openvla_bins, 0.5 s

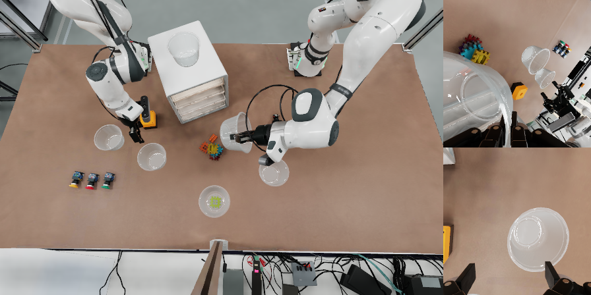R -367 -58 947, 8 52 85, 26 81 -52, 89. L 47 -42 795, -76 0 66, -64 25 -73, 9. Camera 1050, -2 -31 -95

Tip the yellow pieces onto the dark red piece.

128 128 128 128 128 128 255 149 87 144 136 191 95 23
